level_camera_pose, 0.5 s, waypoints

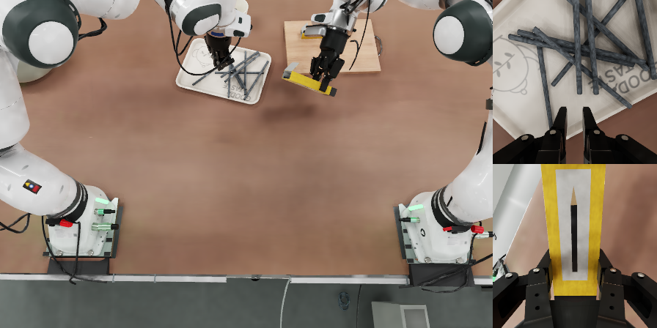R 219 915 602, -30 49 -82, -43 70 57, 45. L -101 931 702, -9 100 0, 62 5 -79, 18. Camera 1028, -1 94 35, 100 1 0
R555729401470549418457570557045 L475733425491600500562505421018

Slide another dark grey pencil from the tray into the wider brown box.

R555729401470549418457570557005 L476745426496600496566500424018
